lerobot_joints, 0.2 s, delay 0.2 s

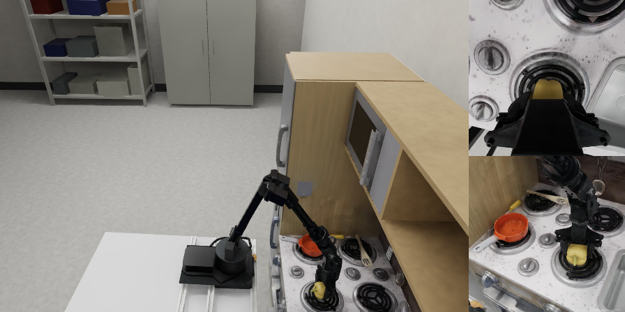R joints -11 20 30 3 38 -32, 289 -53 46, 1 0 -100, 32 -95 1, 42. Camera 36 -755 970, -3 85 -53, 100 4 0
{"j1.pos": -10.7, "j2.pos": 20.0, "j3.pos": 30.3, "j4.pos": 2.8, "j5.pos": 38.4, "j6.pos": -31.5, "grip.pos": 81}

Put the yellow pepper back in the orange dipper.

{"j1.pos": -8.2, "j2.pos": 13.7, "j3.pos": 29.1, "j4.pos": 1.7, "j5.pos": 45.2, "j6.pos": -19.8, "grip.pos": 62}
